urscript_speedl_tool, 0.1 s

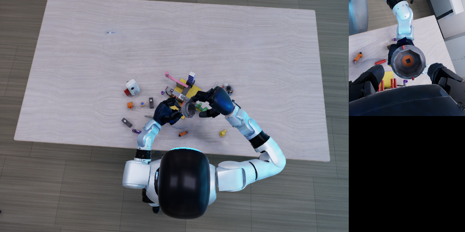R 76 731 200, -80 59 -13, -57 -68 46, 66, tips -22 50 129, -22 127 127, -51 51 53. L 18 773 203, 72 -68 -14, 25 7 96, 15, tips 1 72 125, 2 93 130, 43 43 56. Camera 996, 0 97 23, 100 0 0

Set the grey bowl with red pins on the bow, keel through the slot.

speedl(in_tool([0.001, 0.004, -0.001, -0.01, -0.02, -0.01]), a=5) # right
rq_move(63) # right
set_thumb([0.000, 0.000, 0.000]) # right
set_index([0.000, 0.000, 0.000]) # right
set_middle([0.000, 0.000, 0.000]) # right
speedl(in_tool([0.000, 0.000, 0.000, 0.00, 0.00, 0.00]), a=5) # left
rq_move(255) # left
set_thumb([0.000, 0.000, 0.000]) # left
set_index([0.000, 0.000, 0.000]) # left
set_middle([0.000, 0.000, 0.000]) # left
